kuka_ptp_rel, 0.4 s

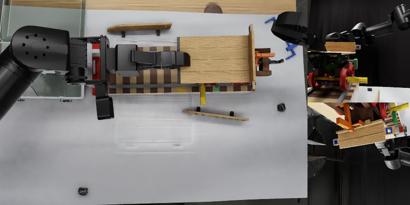R joints -58 -63 60 -54 56 -75 -33, 482 -302 207, 37 91 -21, 10 18 98, 22. L joints -47 20 -60 -59 -66 -53 34, 421 -120 143, 0 -99 12, 1 -12 -99, 4. Camera 295 -1 699, 7 -10 -99, -1 -100 9

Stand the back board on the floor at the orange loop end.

R: PTP_REL {A1 1.73, A2 -12.32, A3 6.56, A4 -20.56, A5 -30.83, A6 17.12, A7 27.21}
R: GRIP(23.1)
L: GRIP(0.0)
